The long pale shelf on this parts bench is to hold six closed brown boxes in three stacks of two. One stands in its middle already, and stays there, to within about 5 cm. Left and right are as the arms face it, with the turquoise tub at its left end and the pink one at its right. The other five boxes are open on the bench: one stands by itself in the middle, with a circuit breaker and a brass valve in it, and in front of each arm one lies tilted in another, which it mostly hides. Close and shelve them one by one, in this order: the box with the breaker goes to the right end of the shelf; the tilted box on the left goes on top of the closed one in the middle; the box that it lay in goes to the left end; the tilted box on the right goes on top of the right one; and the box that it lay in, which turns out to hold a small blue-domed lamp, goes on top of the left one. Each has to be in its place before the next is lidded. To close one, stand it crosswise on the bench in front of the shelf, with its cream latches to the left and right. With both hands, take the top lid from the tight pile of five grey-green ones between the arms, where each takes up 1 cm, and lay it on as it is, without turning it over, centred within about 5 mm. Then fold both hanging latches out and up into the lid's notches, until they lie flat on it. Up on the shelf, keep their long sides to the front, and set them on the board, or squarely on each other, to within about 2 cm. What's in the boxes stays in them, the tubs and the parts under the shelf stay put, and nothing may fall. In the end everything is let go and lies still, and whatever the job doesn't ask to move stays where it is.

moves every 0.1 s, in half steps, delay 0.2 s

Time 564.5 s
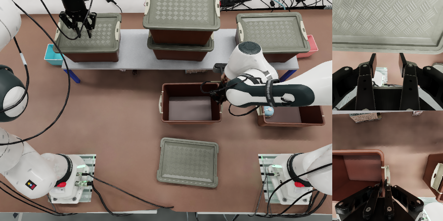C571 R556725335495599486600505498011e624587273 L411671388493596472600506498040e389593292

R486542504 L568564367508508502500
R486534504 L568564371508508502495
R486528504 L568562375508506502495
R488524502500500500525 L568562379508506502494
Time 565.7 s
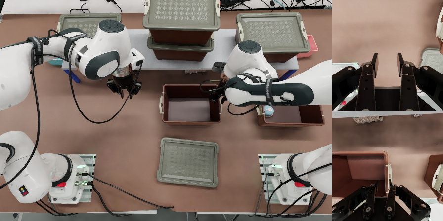C571 R555723335494599487600506498036e625587272 L452699331492598482599506491034e378586266

R503486334518510492500 L584558390504504498500
R505492320522510492494 L580562397504504496494
R509494322526510494494 L576568403504504498494
R511498336526510496492 L572574411504502498494
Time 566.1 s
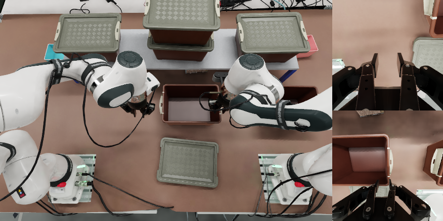C571 R553718318496600492600504496036e631586258 L465707312493599485599505489034e380586264

R511502350524510496500 L568576413504502498500
R508516370520510498500 L559578419504502498500
R504526384514510498500 L553580423506502498500
R502548404508508500500 L543580431506502498500
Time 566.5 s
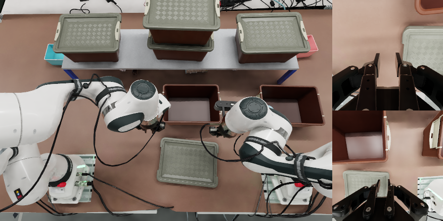C571 R553718291500600502600500493028e641588242 L475716297495599490599504488028e386586263

R499564418502508500500 L537582435508502498500
R497580432496506502500 L531584441510502498500
R493592434490506500500 L529584443510502498500
R491602430486506500500 L529584443510504498500
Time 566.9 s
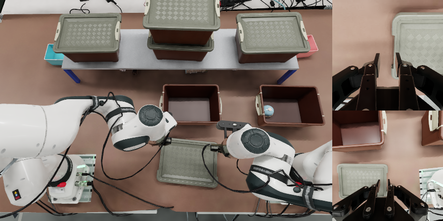C571 R554726276500600507600501490028e642589238 L482728283498600494599501489028e394588264

R487606424484506500500 L529586443510504498500
R487580438486504498500 L523564462508504498500
R489552458488504498500 L516542480504504500500
R486524478494502498500 L510522500
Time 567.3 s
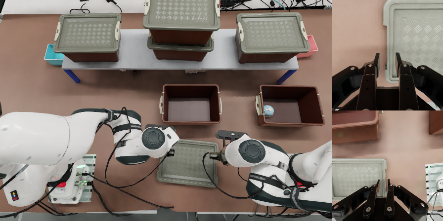C571 R555737270499600504599501489028e634587244 L485738275500600498599500489028e401590265

R482508488 L508510510
R482500490 L510506512
R482500490 L510506512
R486500492 L508506510
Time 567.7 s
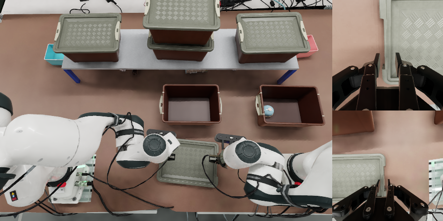C571 R555742267500600500599500487028e628587250 L485741272500600498599500488028e404591265

R492502494 L508506508
R496504496 L506508504
R500504498 L504506500
L502504498
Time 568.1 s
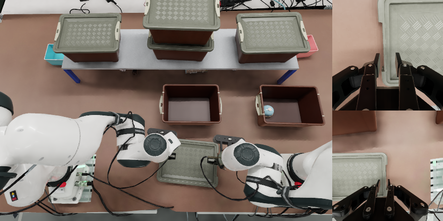C571 R553741266500600501599500488028e627587250 L486741274500600500599500487028e405591266

hold
hold
L496498498
L496496500
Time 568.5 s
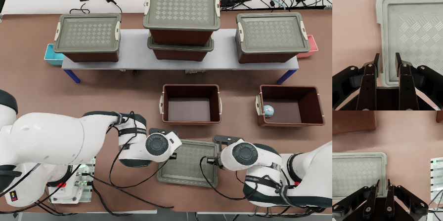C571 R553742265500600500599500487028e626587251 L487742274500600499599500487028e406592266

L496496500
L496496502
L496496500
L496496500
L498496500
L498496500
R500508502 L496506498
R500518502 L496516498502498500500
R500528500500498500500 L494526496
R502538498 L492536494
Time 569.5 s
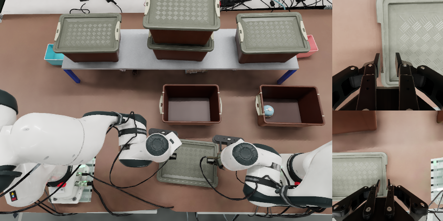C571 R553742266500600501599500488028e626587252 L487742274499600499599500487028e407592266

R502544496 L492544494500498500500
R502548494494500498500 L494550494
R502546490492500498500 L498550496
R502542488492502500500 L500548496
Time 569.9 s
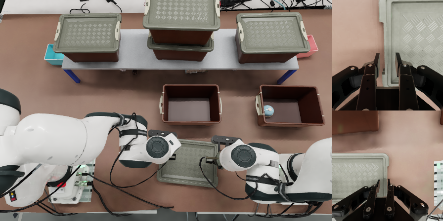C571 R552745267500600503599501490028e621587256 L485745273498600501599502488028e408593266

R498532486492502500500 L502540496
R496526488492504500500 L504534496
R496520492494502500500 L506526498
R496516494 L506522498
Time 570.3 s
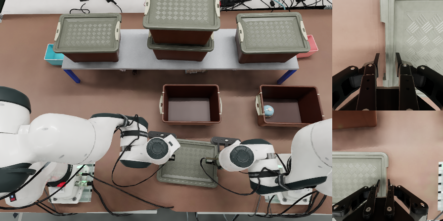C571 R553751267500600502600500490028e615588265 L485750273498600501599502489028e412595267

R498514492 L506520498
R498512490 L508520498
R498512488 L508522498
R498512488 L508522498
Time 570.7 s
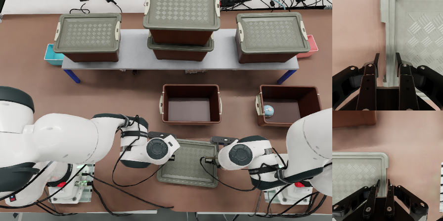C571 R553753267500600501600500490028e613590270 L484751273498600501599502489028e413595268

R498510488 L508520498
R498510488 L508518498
R498508490 L508516498
R498506490 L508516498
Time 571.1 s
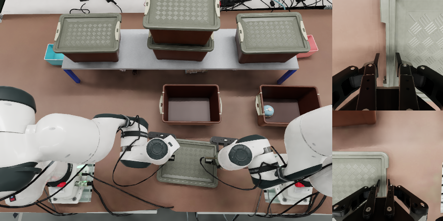C571 R553753267500600501600500490028e612590271 L484752273498600501599502489028e414596268

R498506490 L506514498
R498506490 L504510498
R498506490 L502508498
R498506490 L502508498
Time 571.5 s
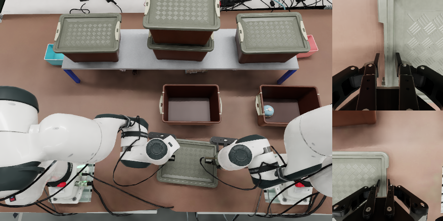C571 R552753267500600501600500490028e612590271 L485753273499600500599501488028e415596268

R498506490 L502506498
R498506490 L500506498
R498506490 L500506498
R498506490 L500506498
R498506490 L500506498
R498506490 L500506498
R500506490 L500506498
R500506490 L500506498
R500506490496500500471 L500506498498498500472
R500506490496500500471 L500506498498498500472
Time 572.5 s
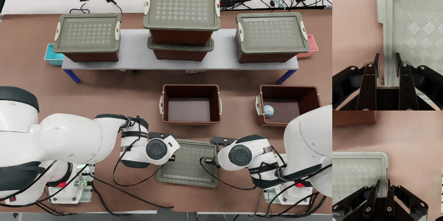C571 R552753267500600502599500490028e612590271 L485753273499600501599501488028e415596268

R500506490496500498472 L500506498498498500473
R504502492496500498483e500500500 L496502498498500500486
R500500492496500500487 L498500498498500500489
R500500492496500500488 L498500498498500500488
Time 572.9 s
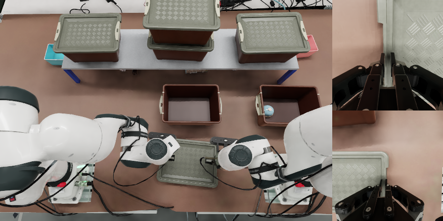C571 R553753267500600501599500489012e612590271 L485753273500600501599500489012e415596268

R500500492496500500488 L498500498498500500488
R500500492
R500500492
R500500492
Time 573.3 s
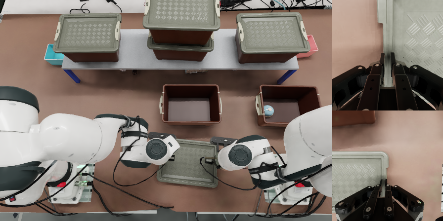C571 R553753267500600501599500489012e612590271 L485753273500600500599501489012e415596268

R500500492
R500484492 L498484498
R500468492 L498468498
R500432498 L498432502
R502400514506496502490 L498396508
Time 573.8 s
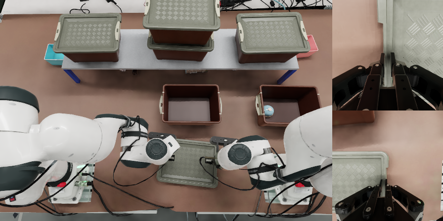C571 R552753266501600499599499488012e613590269 L485753273499600500599501488012e414596268

R503366528512494504490e666484299 L500358518
R501340532514494504490 L498332522
R497326530514494506490 L496320524
R495328528512494508490 L492320522
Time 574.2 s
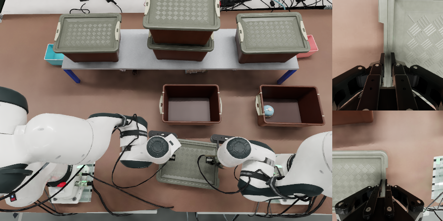C571 R553744265504600494599496487012e622588256 L486745273498600499599501489012e408593266

R497354544508494510490 L493346536
R497380558504494510490 L495374550500498498490
R500420586500494508490 L497412576
R504448608500492506490 L500442598498496498490
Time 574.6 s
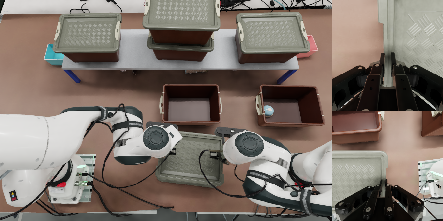C571 R553722271503600500599497488012e643589237 L486723277499600501599501489012e393587262

R508470630498490504490 L502464616496494500490
R509482642498490502490 L504474626496494500490
R509492644498490500490 L504482628496494502490
R507500644496490498490 L504488628496494504490
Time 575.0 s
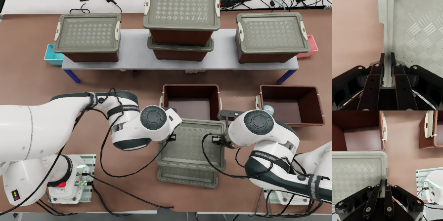C571 R554714286500600501600501490012e646590236 L487716292501600501600499491012e389587263

R507504642496490498490 L502490626496494506490
R505506642496490498490 L502490626496494506490
R506508634496492498490 L500492620498494506490
R506510628496492498490 L500494616498496506490
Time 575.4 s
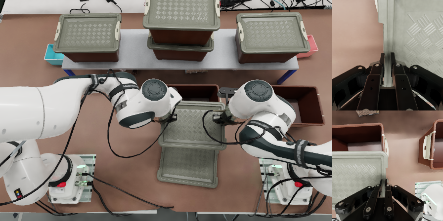C571 R556713308499600502600501493012e638587243 L489716312502600501600498494012e394588268

R504518608496492498490 L498502598498496506490
R502526594496494498490 L498508586498498506490
R503536572496494498490 L497518568
R501542558 L497524554
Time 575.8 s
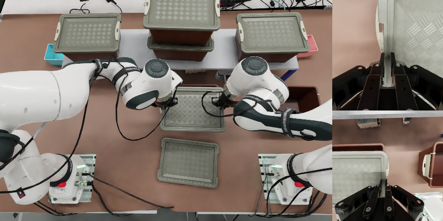C571 R557715327500600502600500496012e631586256 L490717329502600501600499497012e400591275

R501530536 L497514534
R502516520 L498500520
R504502510 L498486510
R504494506 L500478506
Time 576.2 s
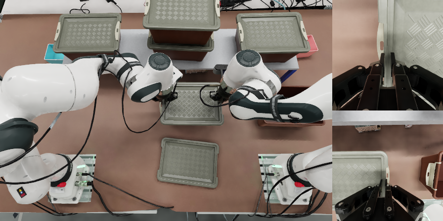C571 R556721335500600500600500496012e626586266 L489723336499600500600501498012e405594280

R504490506 L500474506
R504490504 L500474506
R504492502 L498476504
R502494496 L498478500
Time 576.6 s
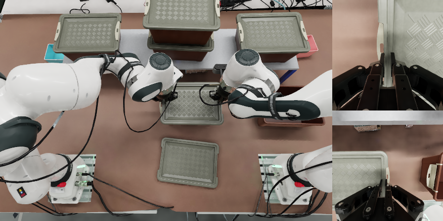C571 R557722336500600500600500497012e625587268 L489724337499600500600501498012e406594280

R502496492 L496482498
R502498490 L498486496
R502500490 L498490498
R504502492 L498494498
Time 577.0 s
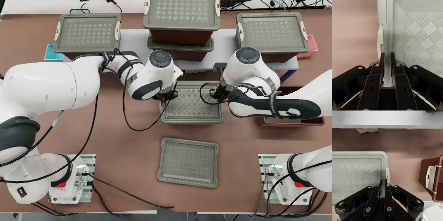C571 R556721337500600500600500498012e625587267 L489722338499600500600501498012e405594280

R504504494
R504504494
R504504494 L498504498
R504504494 L498504498
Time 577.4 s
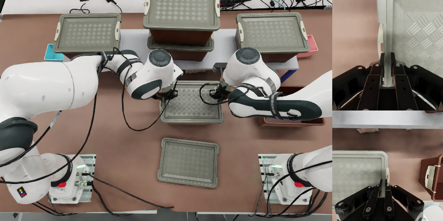C571 R557721337501600500600499499012e626586267 L489721337499600500600501497012e405594280

R502504496 L498504498
R502504496 L498504498
R502504496 L498504498
R502502498
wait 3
R500508506 L496510504
R498516510 L494518506500496498490
R498520510 L492522506
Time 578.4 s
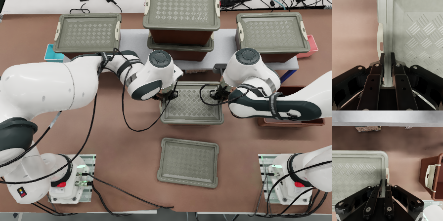C571 R557721336501600500600499498012e625586267 L490721337499600500600501497012e405594280

R496524510 L492526506
R496522510 L492524506
R496520512 L492524506
R498516512 L494520506
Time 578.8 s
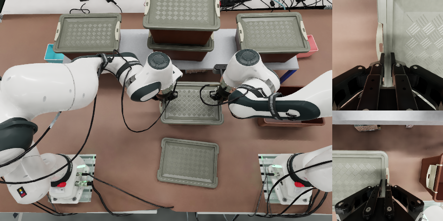C571 R557723336500600500600500498012e625587268 L490722337501600501600499497012e405594280

R500514512 L496518508
R500512512 L496516508
R500510512 L496516508
R500510512 L496514508
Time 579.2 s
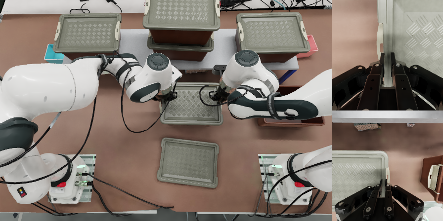C571 R556724336500600499600500498012e625587269 L489723337501600501600499497012e405594280

R500510512 L496514508
R500508512 L496514508
R502506510 L498512506
R502502508 L498508504
R502498506 L498504504
R502496504
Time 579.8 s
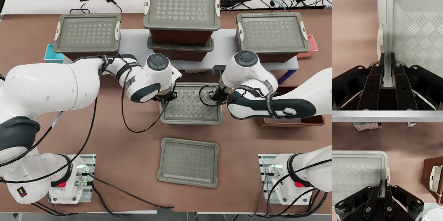C571 R556725337500600499600500499012e624587270 L489725337501600501600499497012e406594280

R502494502
R502496500
R502496498 L498500498
R502496498 L498500496
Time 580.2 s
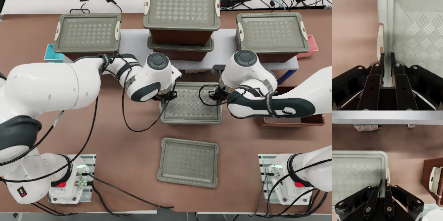C571 R556725338500600500600500499012e624587271 L489725338501600501600499498012e406594281

R502496498 L498500496
R502498498 L498500496
hold
hold
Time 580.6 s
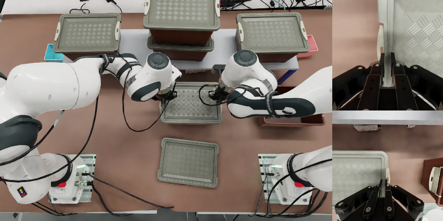C571 R556725338500600500600500499012e624587271 L489725338501600500600499499012e406594281

hold
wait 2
R502498498500498500516 L498500498500500502517
R502498498500498500516 L498500498500500502517
R502498498500498500516 L498500498500502502516
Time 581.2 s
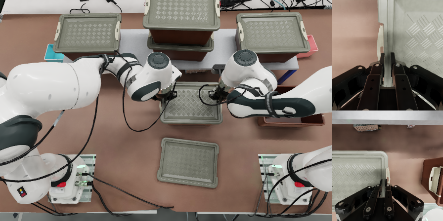C571 R556725338500600500600500498012e624587271 L489725338500600500600500499012e406594281

R496496502502500502508 L506498500502502498507
R490494504 L516496500502504496500
R490496504 L516496500502504496500
R490496504 L516496500502504496500
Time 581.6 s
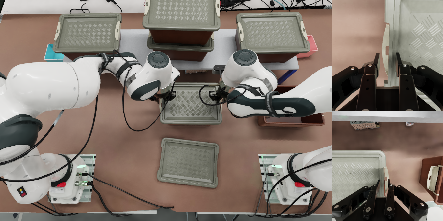C571 R558725337502600498600498498028e624587271 L487726338498600498600502500028e406594281

R490498502 L516496500502504496500
R492502500 L514496500
R496502498 L508498500
R498504496
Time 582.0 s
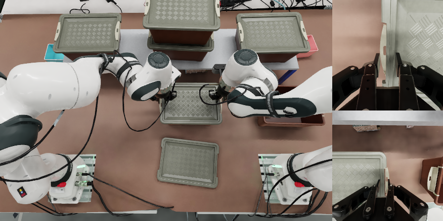C571 R557725338501600500600499498028e624587270 L488725338499600499600501499028e406594281

R498500496 L500498502
R498496496 L500496502
R498488498 L500488502
R498480498 L498482500
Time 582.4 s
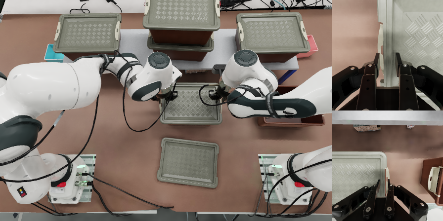C571 R557725337501600500600499498028e624587270 L489725338500600499600500498028e406594281

R500472498 L496472500
R500464496 L494464498
R492458494496500504500 L482456496500498500500
R484454494496500508500 L470450493
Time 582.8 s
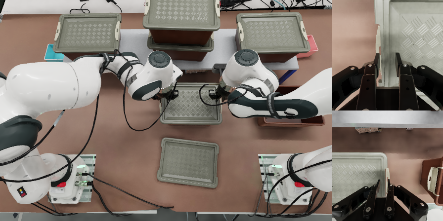C571 R557723338500600502600500499028e625587269 L490724339501600500600499498028e406594281

R454462493496500520490 L466454491496494486511
R430472493495500530490 L462462491494488476511
R402488494495500542481 L464476489491482460524
R388500498497500550490 L464486487491478450514
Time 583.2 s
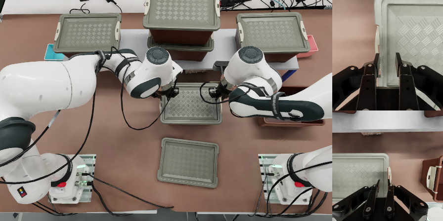C571 R553717337495600502600505498023e626586265 L491718339504600500600496499034e403593279

R392514498497500548482 L466492485491476444527
R398524500497500544490 L466494485491474442515
R426538503495500532491 L470494483493474444528
R448546507496500520500 L474492484495478450516
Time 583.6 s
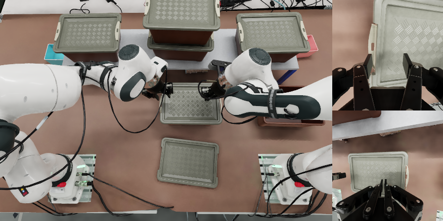C571 R536715336468595503595532499001e625586266 L490717339535594496593466512065e397590276

R468538509494502510500 L478490486497482462514
R476538510494502506500 L482500490501490464509
R478536510494502504500 L484508492505494462507
R478528510496500504500 L486530492515508464507
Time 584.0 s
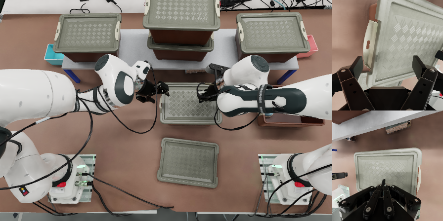C571 R532720335461592502592539499000e622587271 L488718338556583498581445521081e394589275

R478522510496500504500 L488552492523518470500
R478514510496500504500 L492566494524524476500
R478510508496500504500 L498570500522522478500
R480508508496502504500 L504562502514516482500
